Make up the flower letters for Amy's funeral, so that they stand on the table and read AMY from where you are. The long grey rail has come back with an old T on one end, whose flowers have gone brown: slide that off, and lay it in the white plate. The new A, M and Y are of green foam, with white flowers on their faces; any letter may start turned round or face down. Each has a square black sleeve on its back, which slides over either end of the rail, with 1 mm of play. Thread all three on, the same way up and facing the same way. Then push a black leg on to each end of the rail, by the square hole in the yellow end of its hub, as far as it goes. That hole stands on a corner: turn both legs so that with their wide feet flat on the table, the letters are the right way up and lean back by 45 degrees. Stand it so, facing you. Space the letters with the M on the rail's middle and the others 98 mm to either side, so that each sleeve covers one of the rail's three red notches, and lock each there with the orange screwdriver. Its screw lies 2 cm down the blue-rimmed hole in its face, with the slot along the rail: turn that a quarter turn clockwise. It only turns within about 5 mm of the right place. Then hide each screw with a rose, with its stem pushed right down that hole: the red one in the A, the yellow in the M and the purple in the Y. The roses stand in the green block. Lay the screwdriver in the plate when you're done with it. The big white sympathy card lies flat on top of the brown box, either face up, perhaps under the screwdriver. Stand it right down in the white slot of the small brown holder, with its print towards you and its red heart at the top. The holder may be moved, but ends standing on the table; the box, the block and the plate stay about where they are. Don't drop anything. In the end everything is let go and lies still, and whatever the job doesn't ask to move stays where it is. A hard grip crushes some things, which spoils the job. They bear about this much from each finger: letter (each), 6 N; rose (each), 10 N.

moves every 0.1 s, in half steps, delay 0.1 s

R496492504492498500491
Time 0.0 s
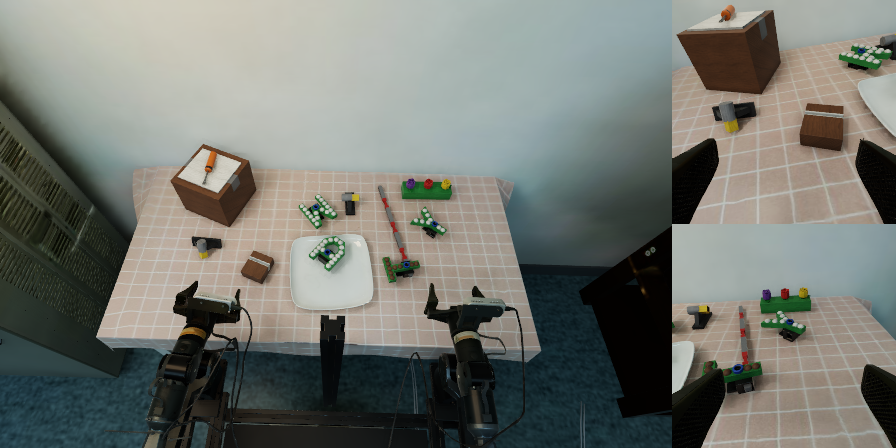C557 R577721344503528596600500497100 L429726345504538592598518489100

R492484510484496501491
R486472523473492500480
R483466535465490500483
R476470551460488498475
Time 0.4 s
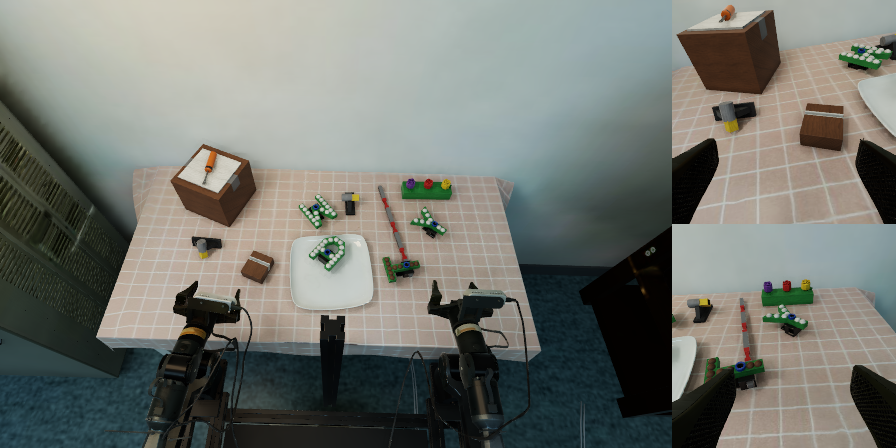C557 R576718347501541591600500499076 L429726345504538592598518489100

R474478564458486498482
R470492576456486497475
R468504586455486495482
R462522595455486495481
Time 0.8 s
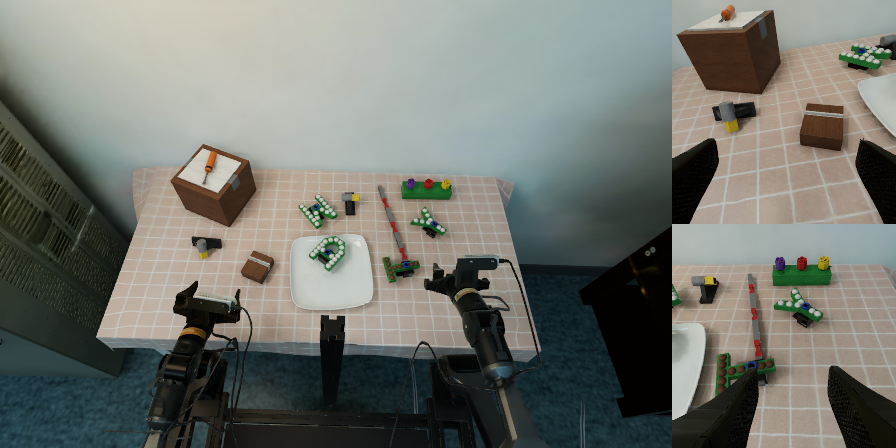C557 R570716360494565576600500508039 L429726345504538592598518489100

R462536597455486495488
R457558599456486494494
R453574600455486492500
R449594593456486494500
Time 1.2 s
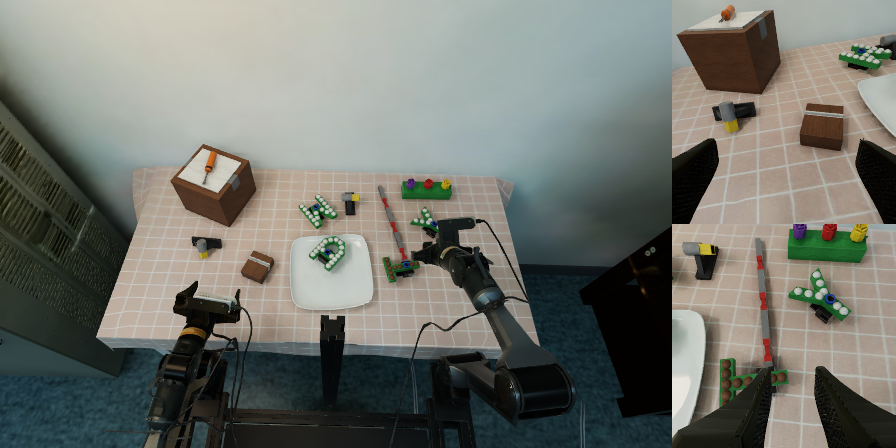C557 R564727376492583555599500515031 L429726345504538592598518489100

R448604585458486492500
R456594565465488494500
R464582546472490496500
R478550523483494496500
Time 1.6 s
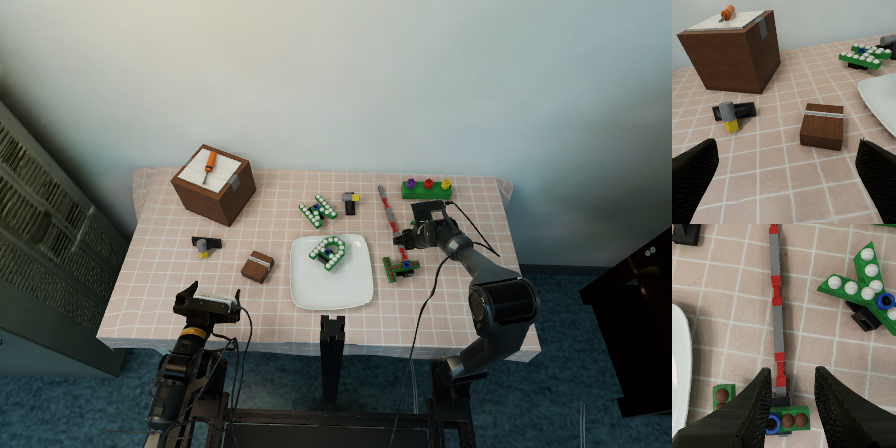C557 R558742386492592538598500520031 L429726345504538592598518489100

R488524508492496500500
R493508501
R497502500
hold
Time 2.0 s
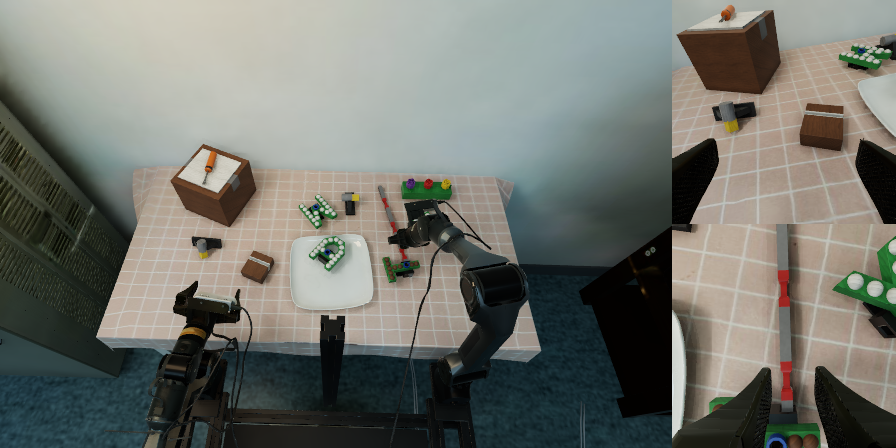C557 R557744387492593536598500521031 L429726345504538592598518489100

hold
hold
hold
hold
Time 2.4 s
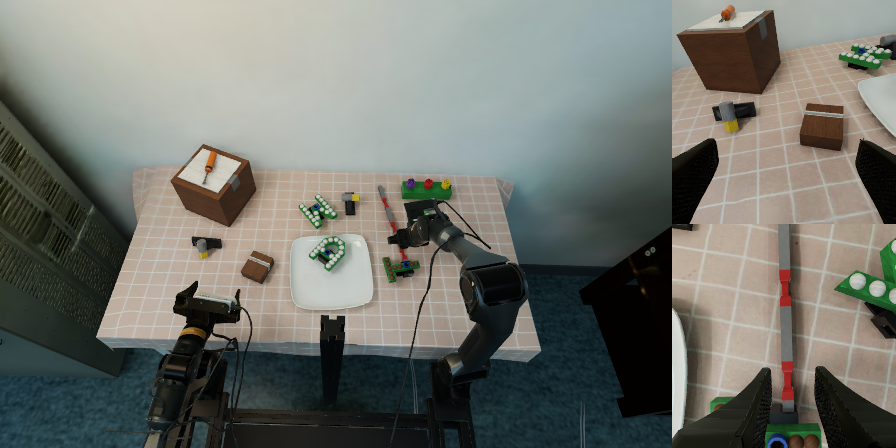C557 R556744387492593536598500522031 L429726345504538592598518489100

hold
R494524511501500499500
R489548521503498497500
R486564529
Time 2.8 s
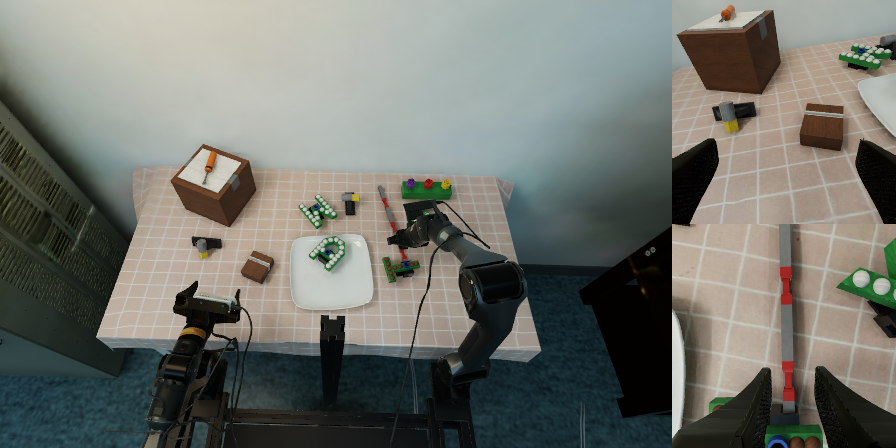C557 R555749388492594534598500522031 L429726345504538592598518489100

R486566535509498498500
R489558532507498499500
R492548529507498499500
R495532524506498500500
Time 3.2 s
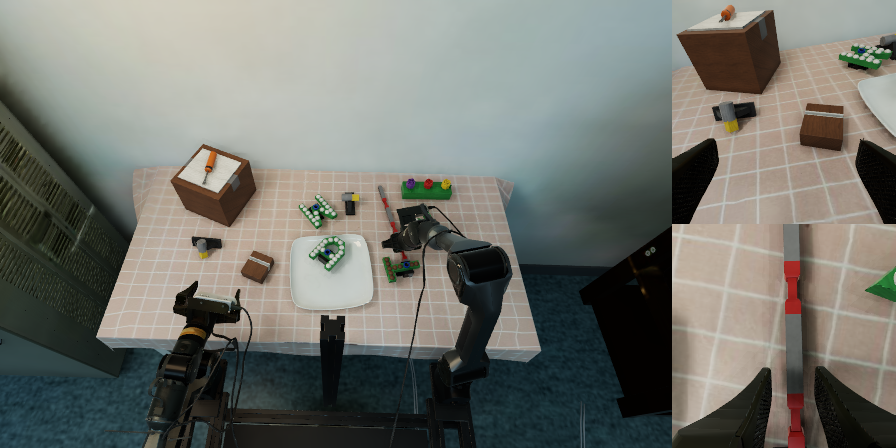C557 R554760391493594535597499522031 L429726345504538592598518489100

R495520521506498500500
R496506517507498499500
R497506508
R500506503503500500470
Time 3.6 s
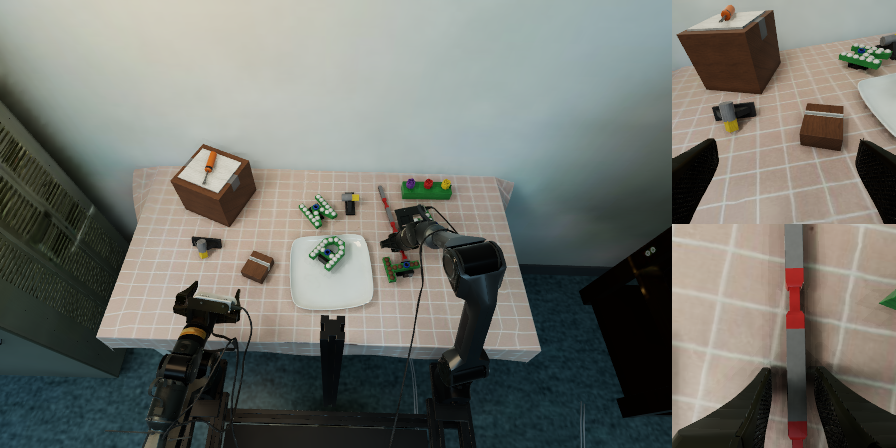C557 R554760394493593537597499523031 L429726345504538592598518489100

R499506501501498499470
R500508500500498500485
R501506499500500500489
R500506500500498500489
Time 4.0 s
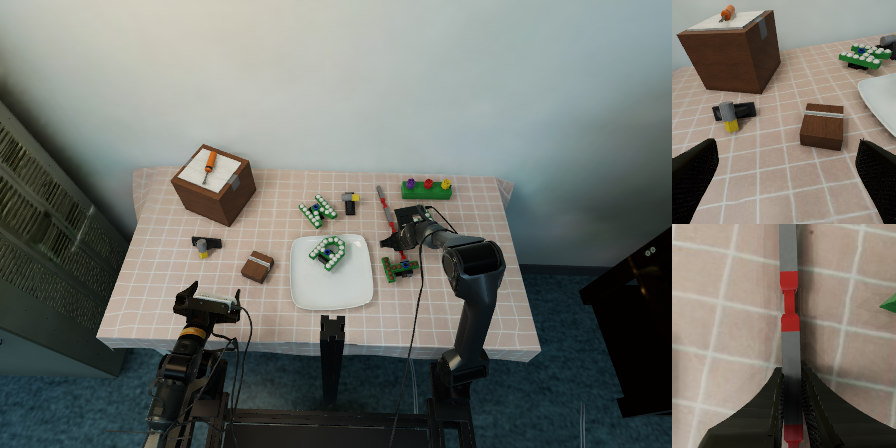C557 R554761394493592537597499523012 L429726345504538592598518489100

R499506499500498500489
R499506499
R500506497
R500506497
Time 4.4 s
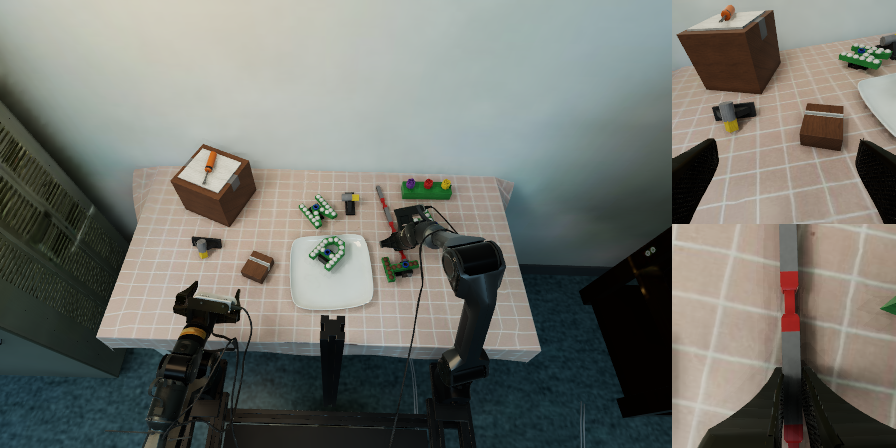C557 R554760394492592538597498524012 L429726345504538592598518489100

R500504497
R500504497
R500504497
R500504497
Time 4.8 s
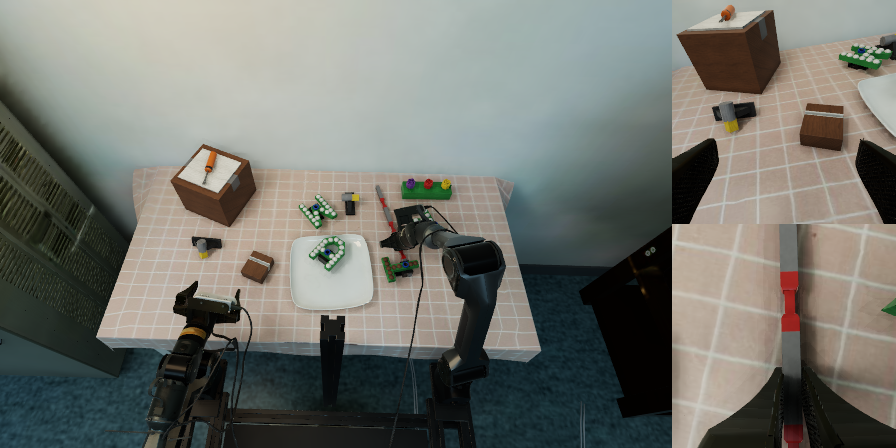C557 R553760394492592538597498524012 L429726345504538592598518489100

R500504497
R500504497
R500504497
R500504497
R500504497
R500504497
R500490497 L508486503494504500500
R500474497 L515472505487508501500
R500450497 L533450516476514500500
R503428497 L546438526470518500500
R501404501 L559438541466522501500
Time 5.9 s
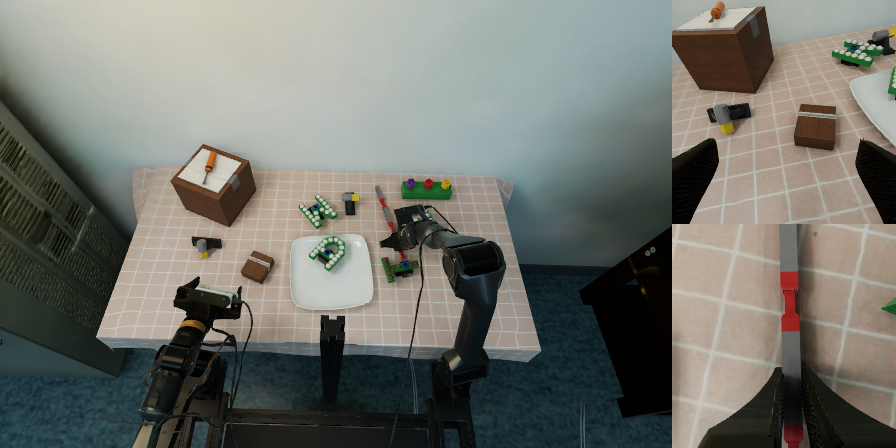C557 R554758393493594535597498524012 L434718347510550586596517479100

R500388506 L568444551463524501500
R495376513512490495490 L581456562460524504500
R494372511516476491490 L589468568460524504500
R491382511525452480490 L600486574460522507500
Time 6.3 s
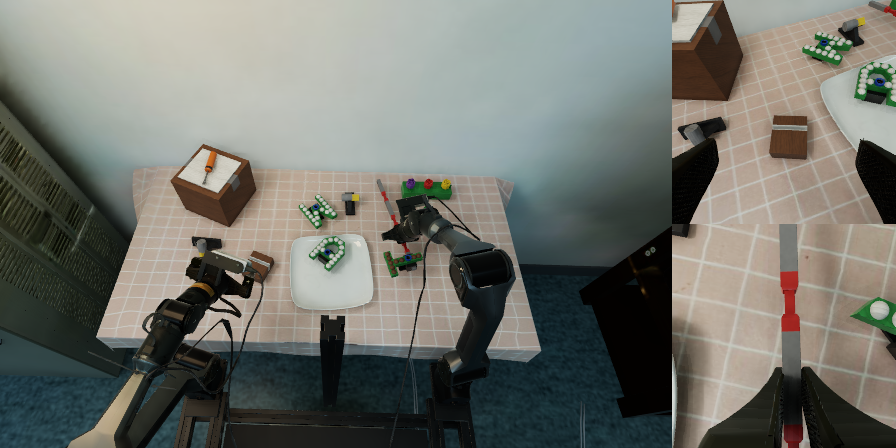C557 R554743394493593537595495531012 L447711357519567571592513463100

R487394509533432468490 L605500577461522508500
R483402511537422461490 L617520575460520509500
R483406511542420457490 L623536572461520511500
R485412511541426459490 L632560564463520512500
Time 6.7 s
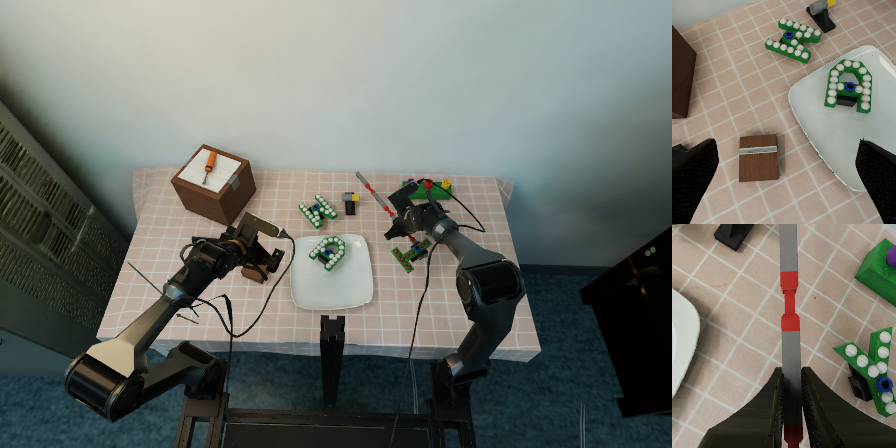C557 R552734396492588546575474561012 L464713369522581554586510451100

R484416509539432462490 L636574557464520514500
R488426508534448469490 L632588544465520513500
R490434507529460476490 L626594531467518514500
R494444505520476487490 L603584515473514511500
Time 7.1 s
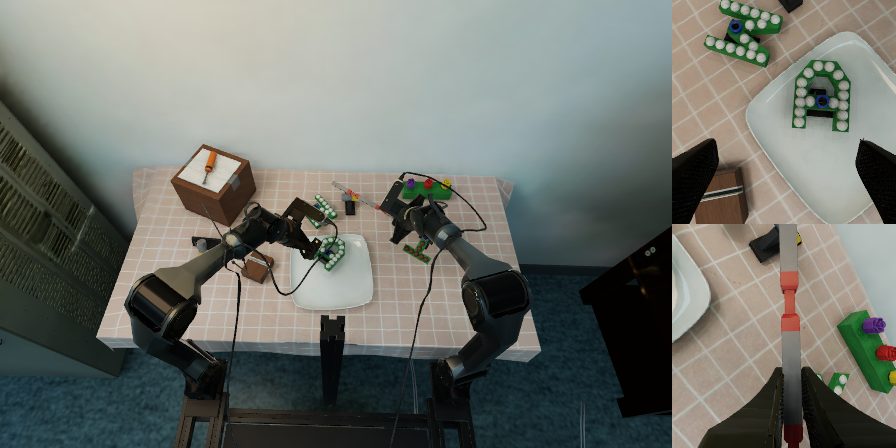C557 R550727397490582556543453577012 L487729379519592533578507438100

R496452504516488494490 L580570505478510509500
R498458504513496499490 L547540498487504504500
R498458504510500502490 L523518495493502501500
R498458504510500502490 L512504495
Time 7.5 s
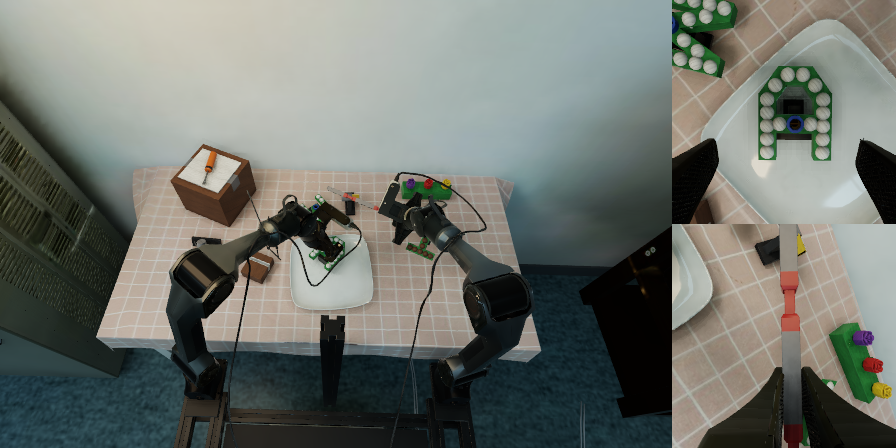C557 R550726397490582556538451578012 L494736379517595527576505435100

R498460504510500502490 L509502495
R498466504508500500490 L509502495
R498476504 L507504493
R500488503 L506502495
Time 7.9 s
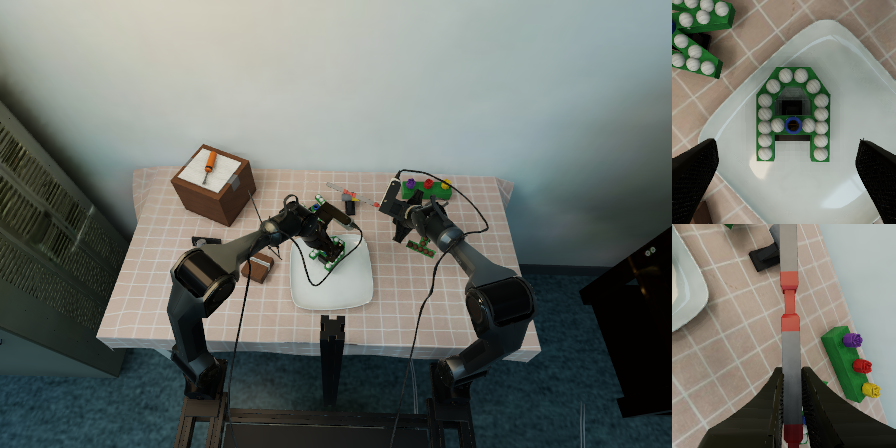C557 R549722398489579560538448576012 L494736379517595527576505435100

L504502496
hold
hold
hold
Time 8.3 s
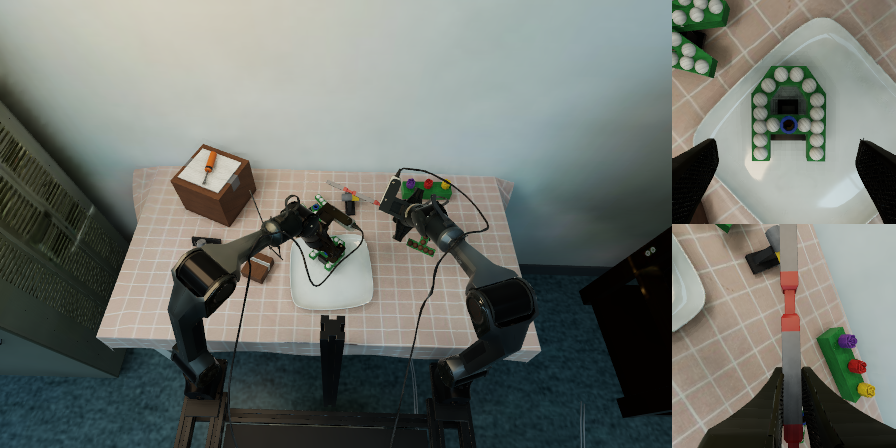C557 R549721398490579560539448576012 L495736378517595526576504435100

hold
hold
L507524507501498499500
L516548515500496497500
L522564521
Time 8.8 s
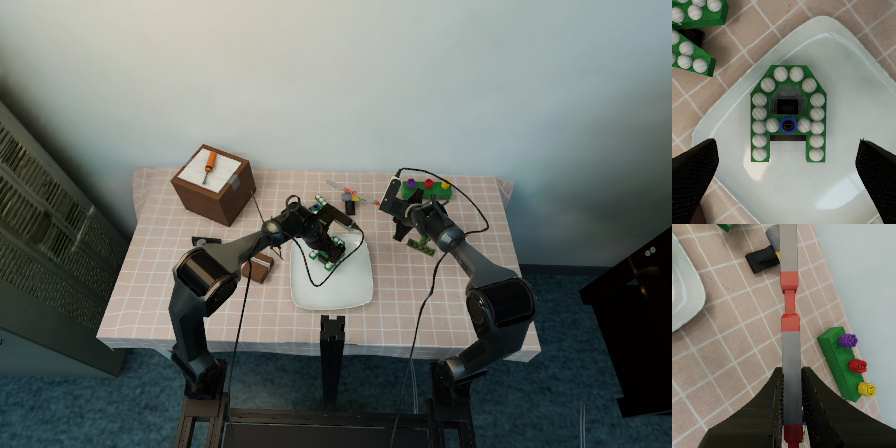C557 R550721398490579560539448576012 L496741379517595525576504436100

L523570522502498496500
L520560519
L516550518
L512536513503500497493
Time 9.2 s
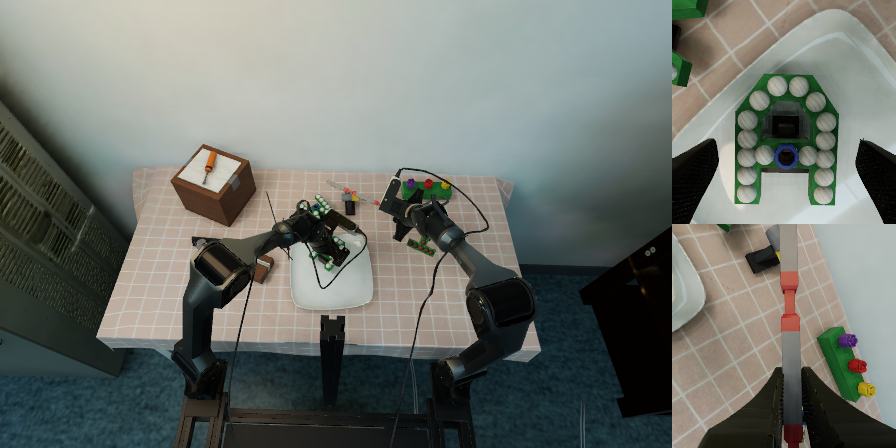C557 R550721398490579560539448576012 L499750382517595525577502437100

L508526512504500499493
L505514509
L504506507
L503502506504502499483
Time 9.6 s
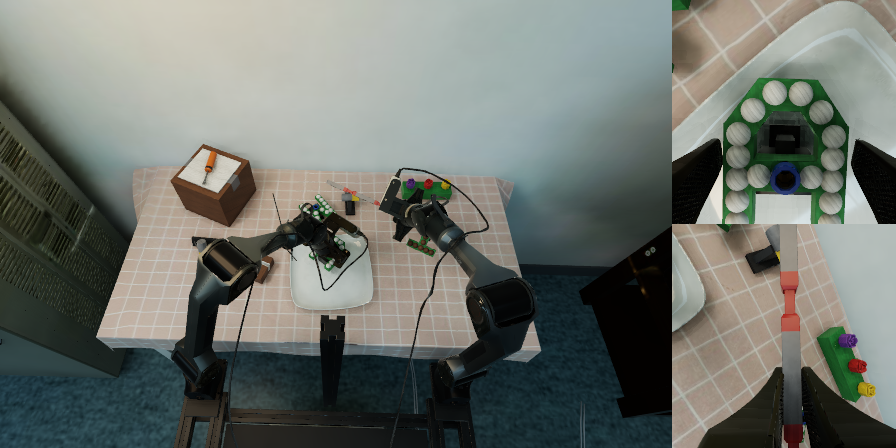C557 R550721398490579560539448576012 L500753382517595525578502437089

L501500504504502499483
L500500506504502499492
hold
hold
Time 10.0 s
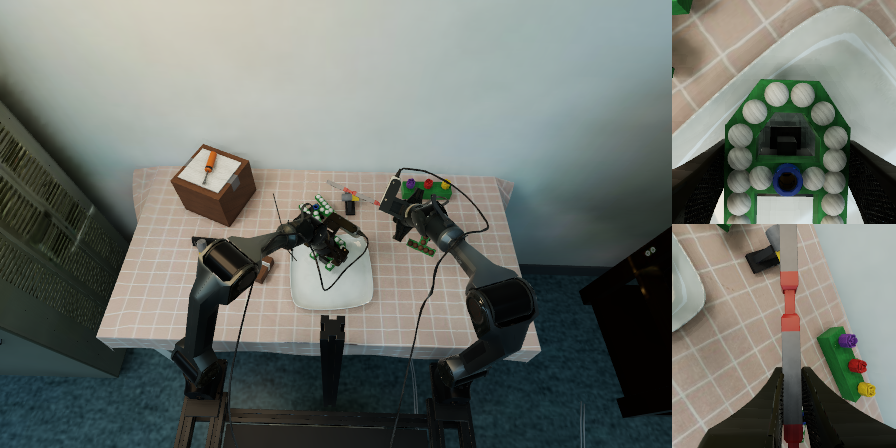C557 R550721398490579560539448576012 L500753383518595526578502437079

hold
hold
hold
hold
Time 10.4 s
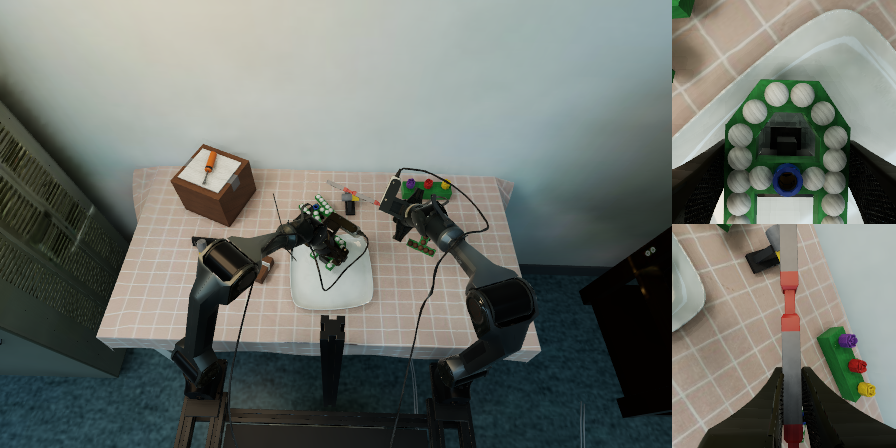C557 R550721398490579560539448576012 L500753383518595526577502437078

hold
L497478500
L497456503
L485422525499498496500
L478392550501496489500
L462368578504496480500
L452356587505496476500
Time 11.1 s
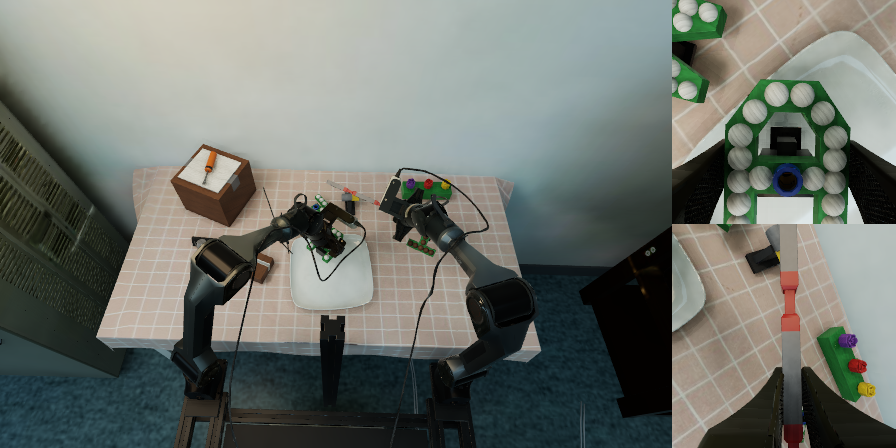C557 R550721398490579560539448576012 L495739391522594527578499438078

L444350581507502475500
L440346571510506472500
L451350574518514467500
L464356579527522462500
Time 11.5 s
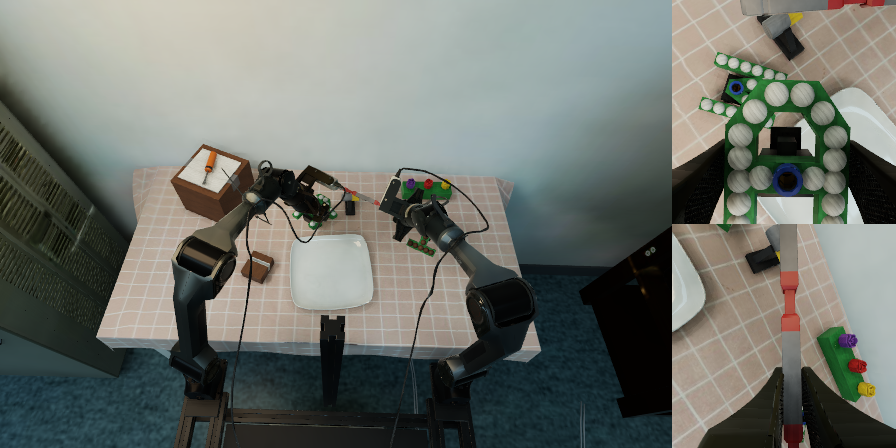C557 R550721398490579560539448576012 L486717406537587532575492435078

L504414605537522458500
L537474626543520455500
L541522634543508461500
L531536632543498467500
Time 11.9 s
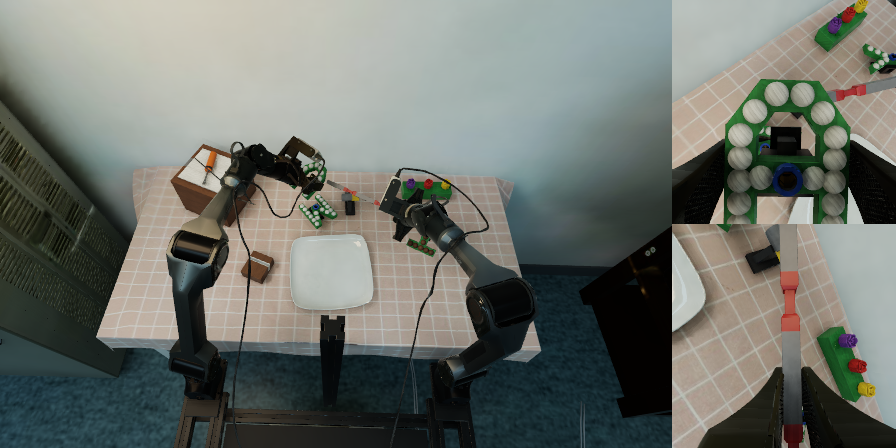C557 R550721398490579560539448576012 L491716425558569543566491426078

L523514593532492476500
L523492558523490484500
L519476526513494491500
L515472513509496492500
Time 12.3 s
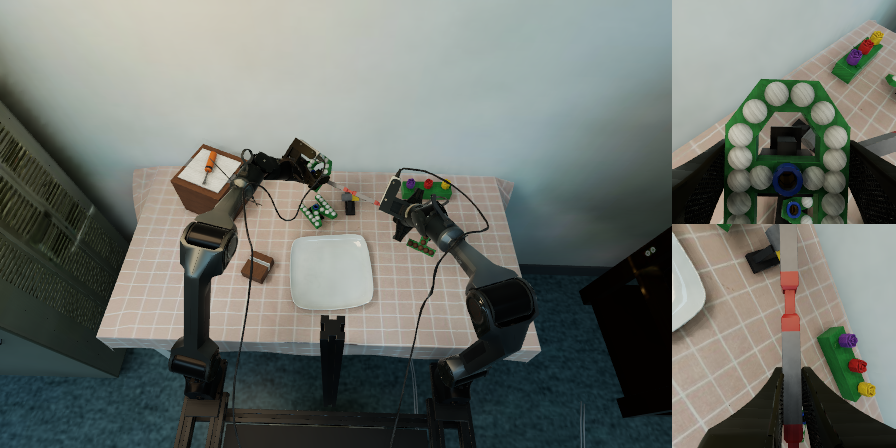C557 R550721398490579560539448576012 L492719435560560553569495428078

L513476505505500493500
L511478503503500494500
L510480502
L510480502503500494500
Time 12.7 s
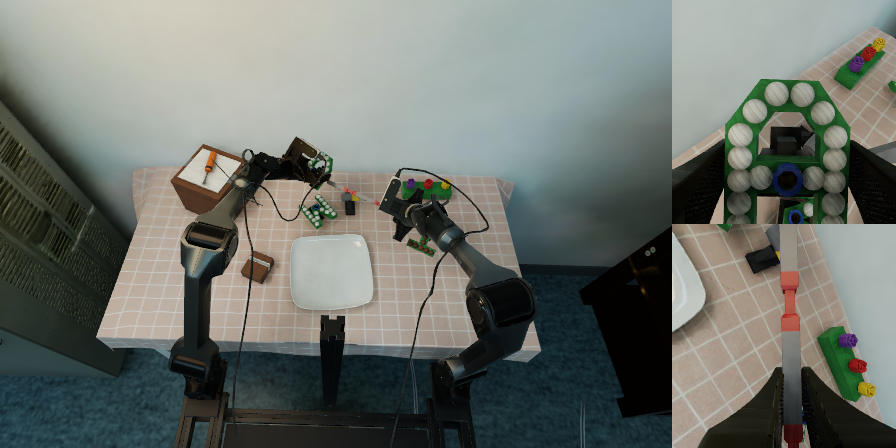C557 R550721398490579560539448576012 L493719435560559553569495428078

L510480502
L507484502
L503488503
L501492501
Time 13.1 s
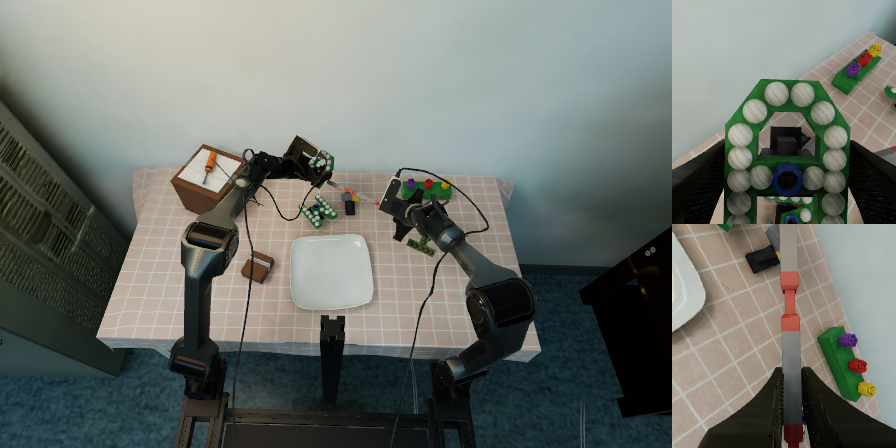C557 R550721398490579560539448576012 L494717435561558554569494428078

L500496500
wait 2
L509500495497500500500
L516500491494498500500
L517500489
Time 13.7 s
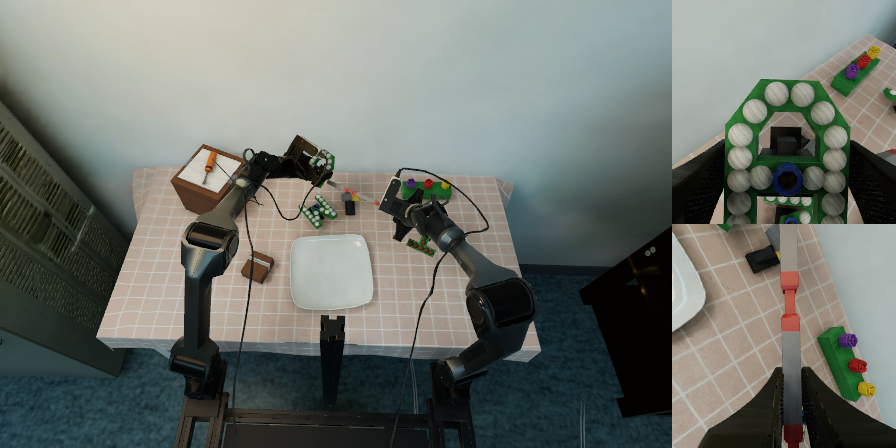C557 R550721398490579560539448576012 L495717435562558554569494428078

L515498489
L510498493
L507498493
L507500493
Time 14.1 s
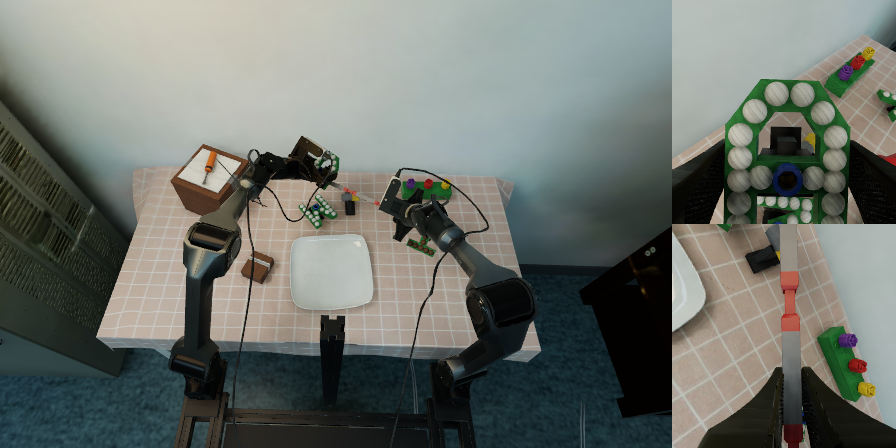C557 R550721398490579560539448576012 L498716434562558553569493428078

L506502492
L502504493
L500504492
L496504487
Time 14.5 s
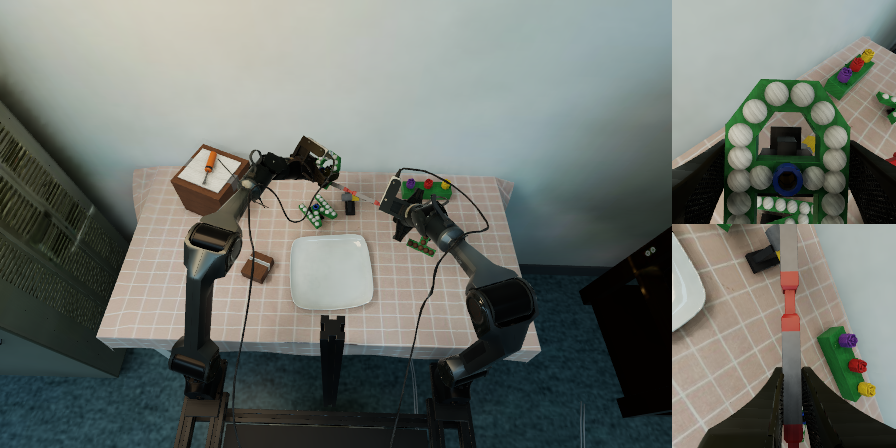C557 R550721398490579560539448576012 L499716434561558554569493428078

L495502483
L494502481
L495500480
L501500483499494501500
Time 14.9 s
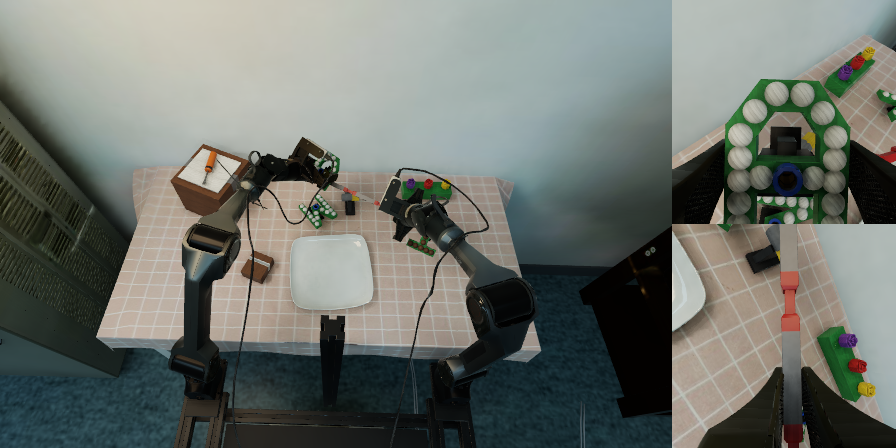C557 R549721398490579560538447576012 L497716432560558554570494429078

L503500486499486501500
L508500488498474504500
L512500489500466506500
L515500489500464506500
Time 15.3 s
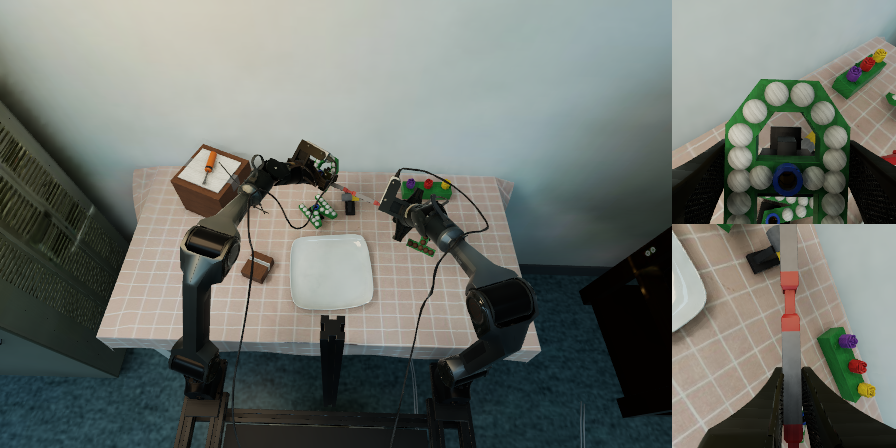C557 R549721398490579560539448576012 L498716430550560563580496440078

L512500492500462506500
L503500497501474504500
L497500500501486501500
L493502501
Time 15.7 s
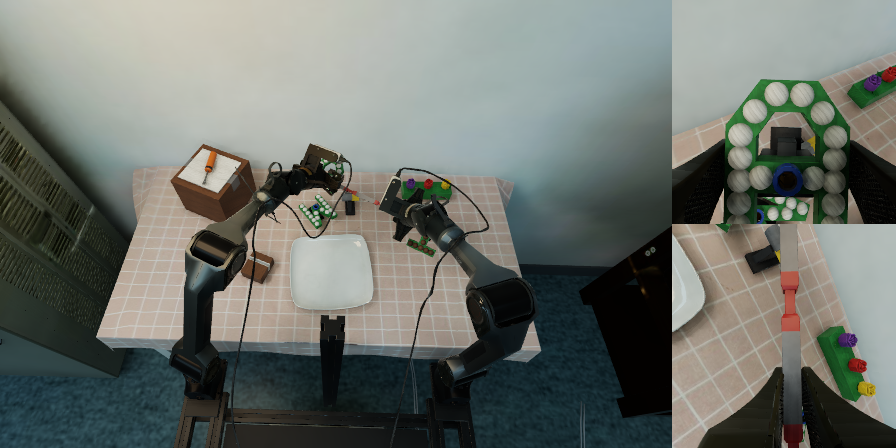C557 R550721398490579560539448576012 L500716429541561568587498450078

L493502501
L491502502
L491502502
L494502503
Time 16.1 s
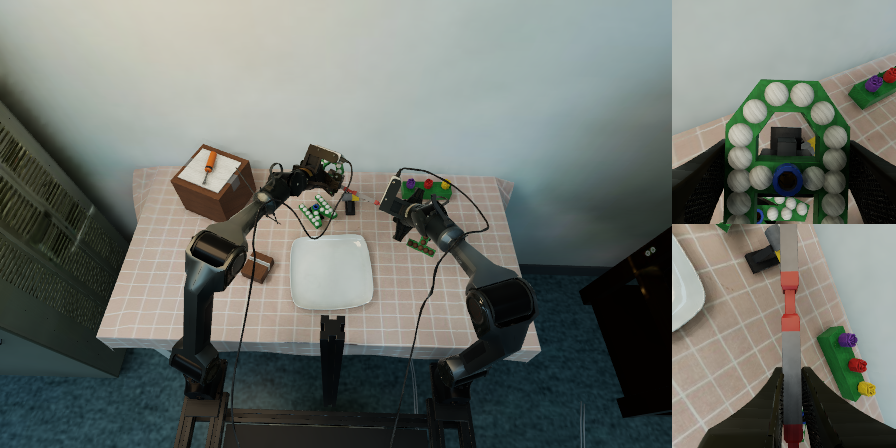C557 R550721398490579560539448576012 L499716429540561568587498451078

L496502501
hold
hold
hold
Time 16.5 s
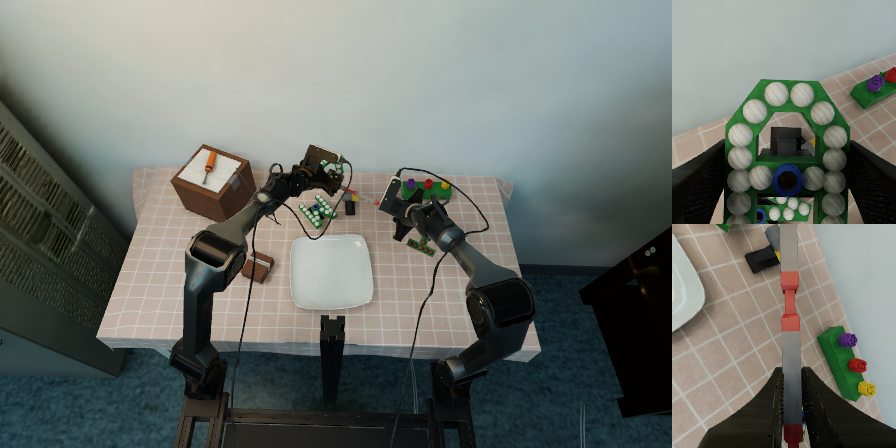C557 R550721398490579560539448576012 L499716429540561569587499451078

hold
L513500494
L526500487497500497500
L545500475
L565498465
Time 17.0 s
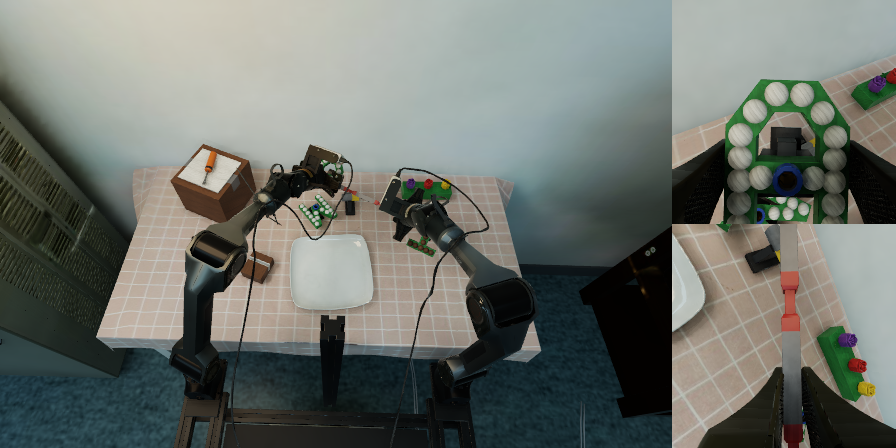C557 R550721398490579560539448576012 L501716428539561569588498452078

L577498460
L577496460
L562494470
L551496478
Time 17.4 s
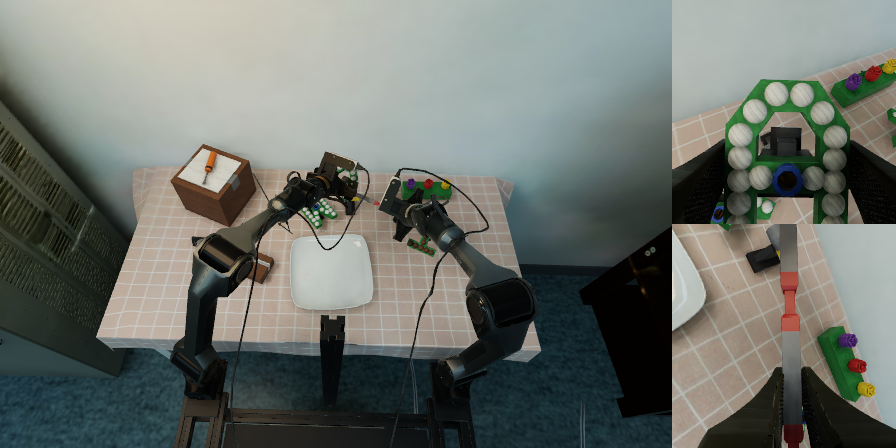C557 R550721398490579560538447576012 L512716422540561569587498451078

L530500489
L517502495
L510502499
L507502499
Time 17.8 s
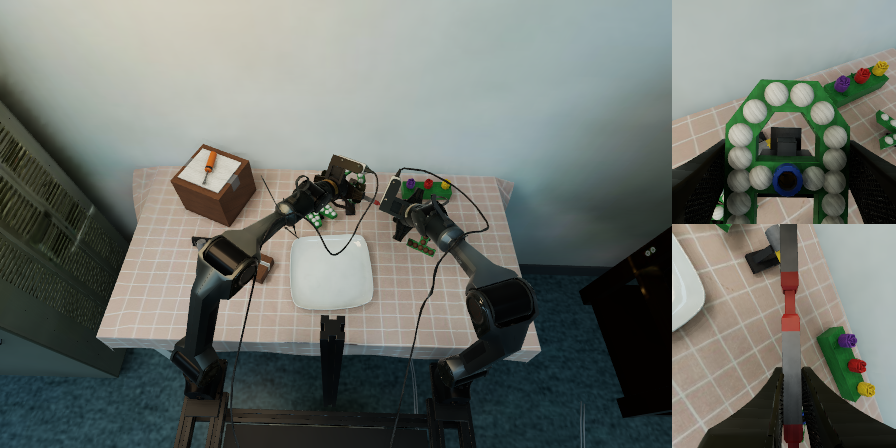C557 R550721398490579560539447576012 L515715421540560569588497452078

L507502499
L507502499
L506502500
L506502500
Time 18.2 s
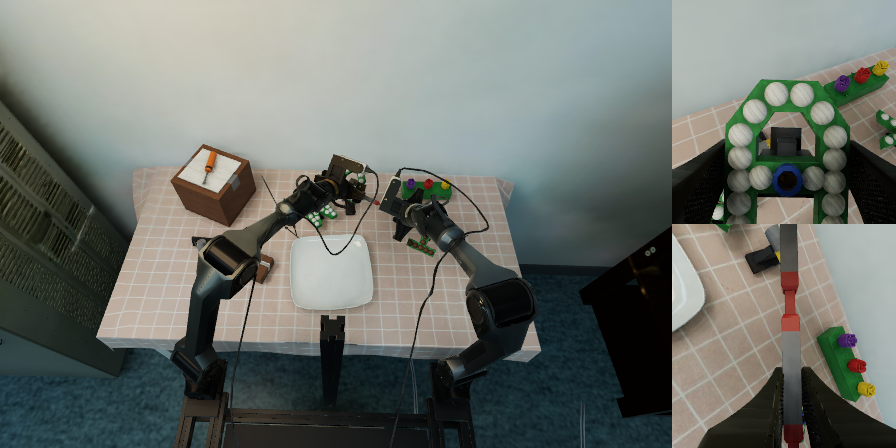C557 R550721398490579560539448576012 L515715421540561569588498452078

L504502499
L504502499
hold
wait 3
L500500500500502500508
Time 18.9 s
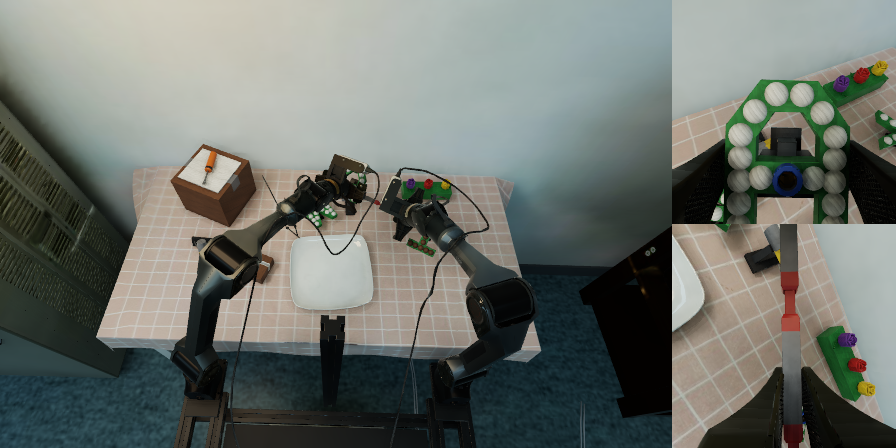C557 R550721398490579560539448576012 L515715421540561569587497452080

L500500500500502500508
L500502500501500501505
hold
L497504500
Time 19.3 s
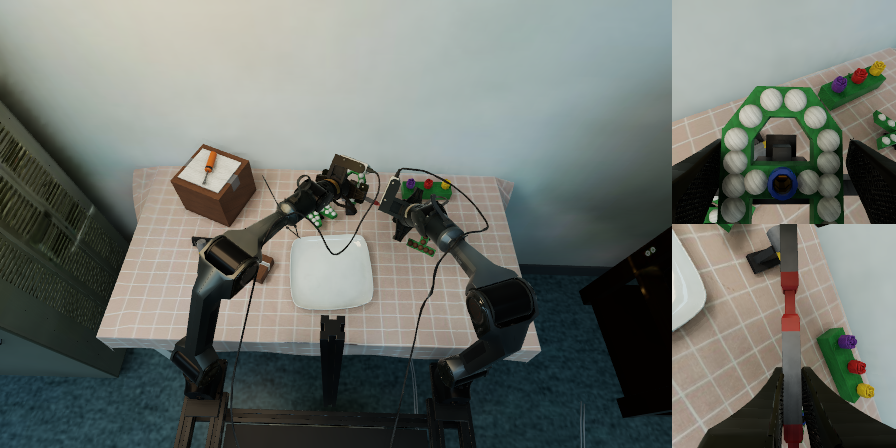C557 R549721398490579560538447576012 L516715421540560569587498451086

L496502501
L487492485
L477478469
L463458450496498498500
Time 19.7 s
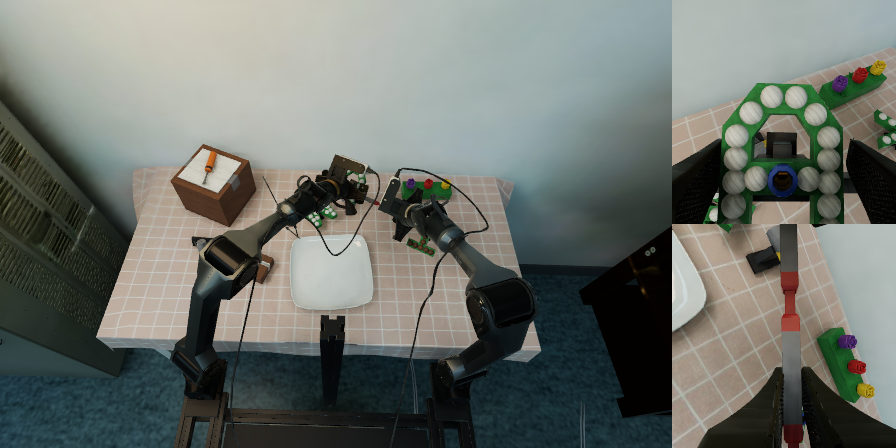C557 R549721398490579560538447576012 L514715419540561569587498451086

L456438437496496496500
L452450460473470476476
L452472487448446458476
L453494508432426446466
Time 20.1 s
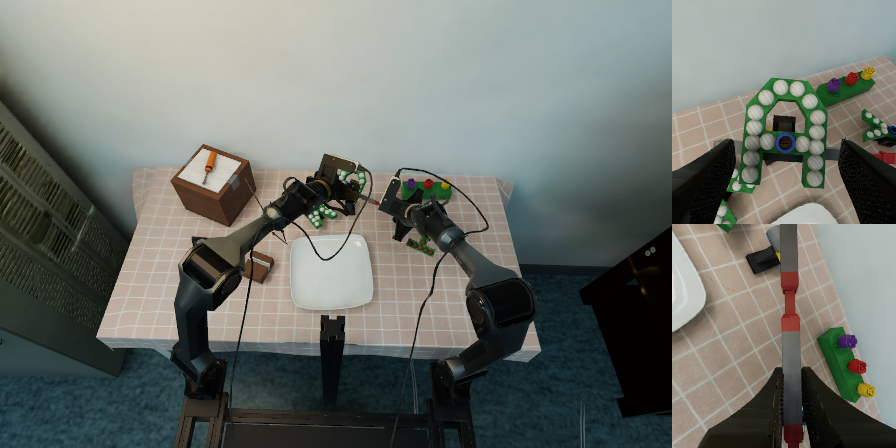C557 R549721398490579560538447576012 L508706412537565566593479468057

L452500519426416440476
L452508519426410440475
L454514515425408441486
L456512508429410446494
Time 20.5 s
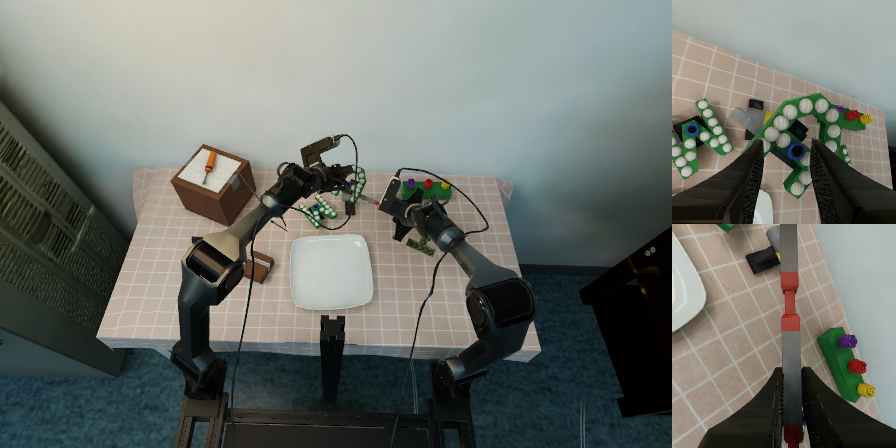C557 R549721398490579560538447576012 L504705415531575558584450520027

L457510504434414449500
L463508498445428461500
L469508496456442470500
L478508493472466485500
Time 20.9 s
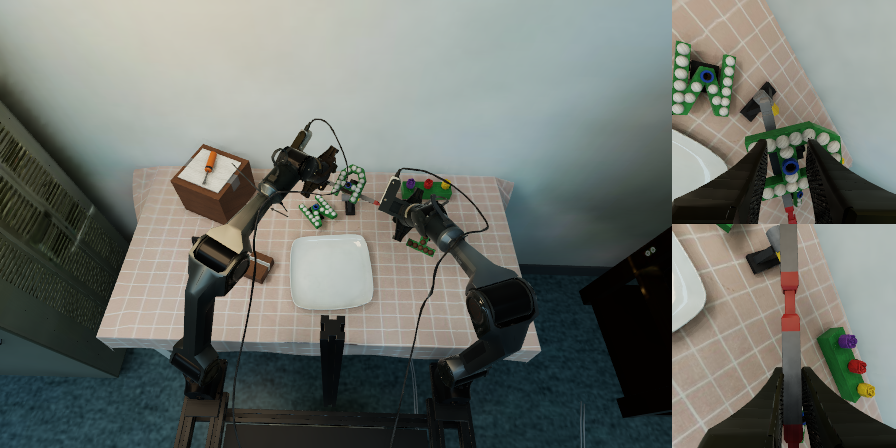C557 R549721398490579560538447576012 L499705415529583547551445567027

L485508492483484494500
L490508495492494500500
L490506495494496500500
L492506497494496500500
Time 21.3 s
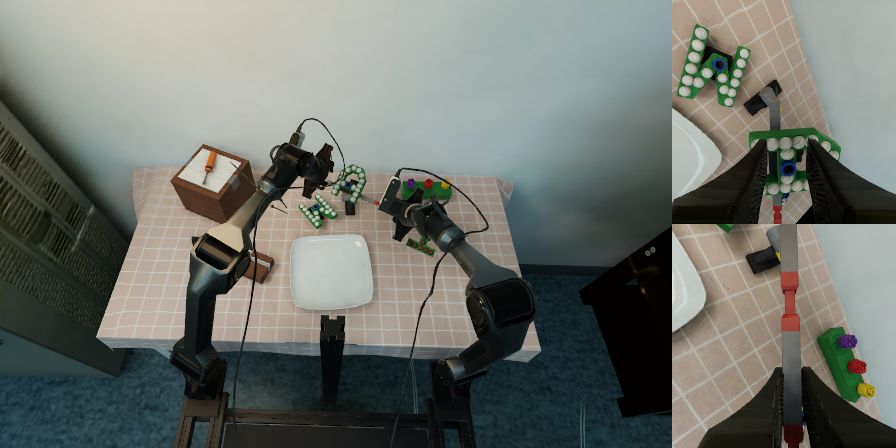C557 R549721398490579560538447576012 L499705415529585545545447572027

L490506498
L492504497
L493502498
hold
